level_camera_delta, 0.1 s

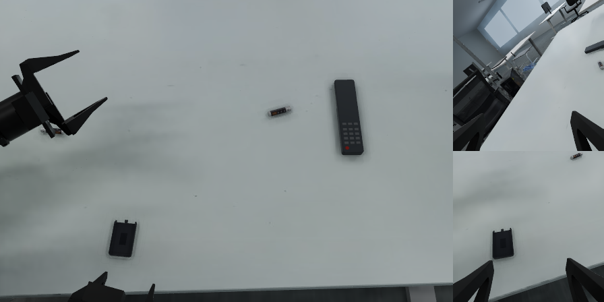R -141 702 102, 18 51 84, 97 6 -25, 68. L -216 637 405, 84 -2 54, 45 60 -66, 78. Camera 805, 0 91 41, 100 0 0

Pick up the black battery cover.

R482509514498490501499 L503493499513502500499
